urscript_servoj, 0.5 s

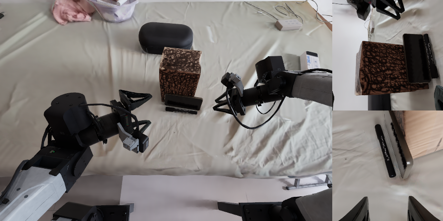R joints 3 103 64 -34 -47 -50, 358 -139 102, 17 74 -65, 89 -40 -23, 40. L joints -9 60 26 11 45 93, 277 112 201, 52 -81 -27, -34 9 -94, 98. Camera 67 60 572, 49 -1 -87, -2 -100 0
servoj([0.0487, 1.7992, 1.1210, -0.5920, -0.8178, -0.8664]) # right
rq_move(151) # right
servoj([-0.1615, 1.0420, 0.4525, 0.1908, 0.7916, 1.6254]) # left
rq_move(2) # left

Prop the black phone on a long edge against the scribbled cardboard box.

halt
